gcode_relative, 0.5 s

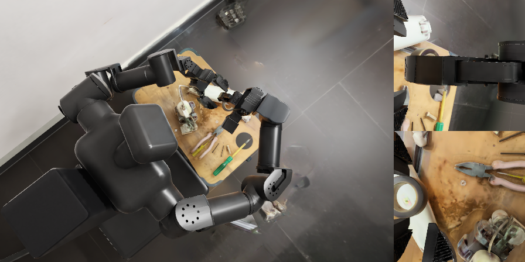R 409 -23 147, -8 24 -97, -29 92 25, 56. L 402 13 147, 24 -76 -60, -95 -30 1, 70. Camera 126 -145 1460, 8 9 -99, 77 -64 0

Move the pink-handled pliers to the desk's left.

T1 G91 G1 X-11.7 Y-56.0 Z-3.2 A-0.8 B-0.1 C-1.7 S39.9
T2 G91 G1 X-25.9 Y-34.1 Z-5.1 A10.6 B-5.0 C-17.9 S70.2
